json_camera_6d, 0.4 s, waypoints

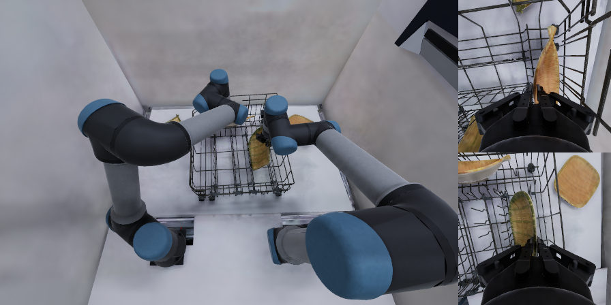R 189 -42 898, 11 41 91, 99 2 -13, 8. L -19 -172 1037, 8 50 86, 6 -87 49, 9. Camera 934, -1 -53 -85
{"right": {"position": [0.189, -0.042, 0.898], "rotation": [0.068, -0.914, 0.400, 0.992, 0.017, -0.129], "gripper": 0.008}, "left": {"position": [-0.019, -0.172, 1.037], "rotation": [-0.995, -0.010, 0.098, 0.057, -0.867, 0.494], "gripper": 0.009}}

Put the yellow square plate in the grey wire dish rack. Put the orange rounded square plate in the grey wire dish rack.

{"right": {"position": [0.189, -0.044, 0.894], "rotation": [0.066, -0.915, 0.398, 0.991, 0.014, -0.134], "gripper": 0.045}, "left": {"position": [-0.023, -0.174, 1.033], "rotation": [-0.995, -0.005, 0.098, 0.053, -0.869, 0.492], "gripper": 0.045}}
